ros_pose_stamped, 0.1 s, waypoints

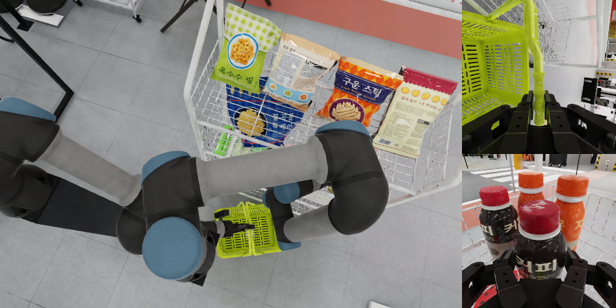R 445 -654 687, 64 -67 -38, -72 -69 0, 58. L 174 -406 319, 37 -77 -51, 22 -46 86, 12. Camera 24 -364 1710, 31 11 -94, 32 -95 0
right_pose: {position: {x: 0.4455, y: -0.6538, z: 0.6872}, orientation: {x: 0.765, y: -0.325, z: 0.511, w: 0.220}}
right_gripper: {position: 0.0582}
left_pose: {position: {x: 0.1736, y: -0.4056, z: 0.3188}, orientation: {x: 0.848, y: 0.193, z: 0.109, w: 0.482}}
left_gripper: {position: 0.0124}

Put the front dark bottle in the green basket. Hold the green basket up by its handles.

right_pose: {position: {x: 0.4464, y: -0.6557, z: 0.6890}, orientation: {x: 0.762, y: -0.323, z: 0.516, w: 0.221}}
right_gripper: {position: 0.0184}
left_pose: {position: {x: 0.1749, y: -0.4022, z: 0.3172}, orientation: {x: 0.849, y: 0.190, z: 0.109, w: 0.481}}
left_gripper: {position: 0.0000}
